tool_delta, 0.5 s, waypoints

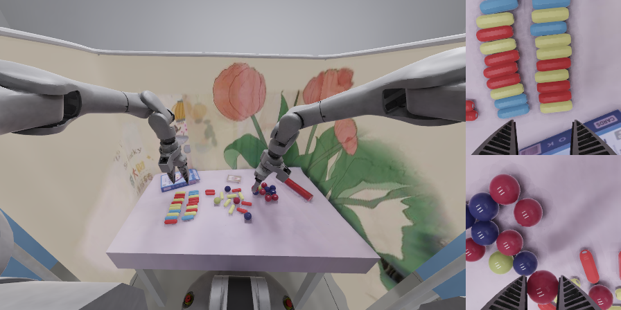R 121 502 566, -20 95 24, -55 9 -83, 33. L -264 475 583, 0 99 15, -100 0 1, 60. Base. Camera 579, 0 48 88, 100 -1 0

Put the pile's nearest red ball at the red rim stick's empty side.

R449483518484496448495 L500500500500500500500 B500500500
